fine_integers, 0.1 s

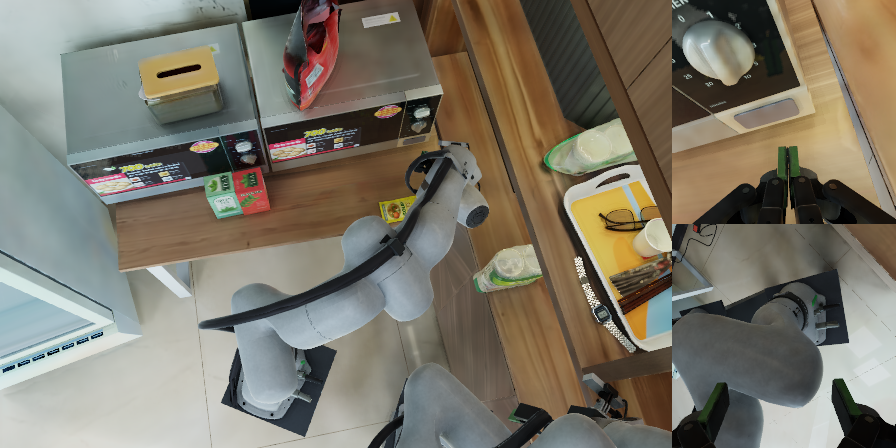R 18 -332 447, 3 35 -94, -23 -91 -34, 86. L 695 31 63, 64 52 -57, 44 -85 -28, 0. Camera -111 11 1589, 32 12 -94, 35 -94 0
1776,-33158,44691,-27658,3351,187,8555,69526,3149,6314,-24077,-4008,-11075,1

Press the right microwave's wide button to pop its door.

1784,-33162,44687,-27657,3335,194,8543,69692,3444,6242,-24104,-3999,-11066,9
